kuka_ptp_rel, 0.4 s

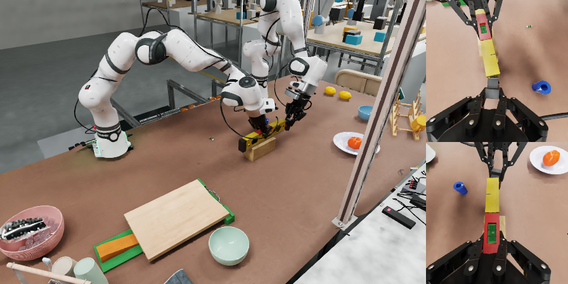R joints 49 40 1 -93 33 146 -69, 465 80 107, -3 42 -90, 100 5 -1, 33. L joints -17 14 -4 -133 -42 143 114, 468 274 108, -9 -42 -90, -98 19 1, 34. Camera 1270 -850 857, -67 51 -55, 61 79 -1

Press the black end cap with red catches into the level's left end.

R: GRIP(0.3)
L: PTP_REL {A1 -1.90, A2 -1.24, A3 -0.16, A4 -1.82, A5 3.52, A6 3.85, A7 -8.40}
L: GRIP(0.0)
